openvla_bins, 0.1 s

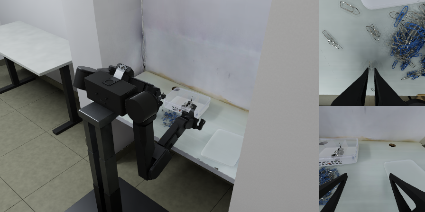R 228 78 1823, 61 -10 79, 76 36 -54, 99. L -33 44 2042, 0 83 55, 74 37 -56, 14. Camera 1214, 0 -83 -56

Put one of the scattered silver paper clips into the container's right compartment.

128 128 128 128 128 128 253 128 128 128 128 128 128 38
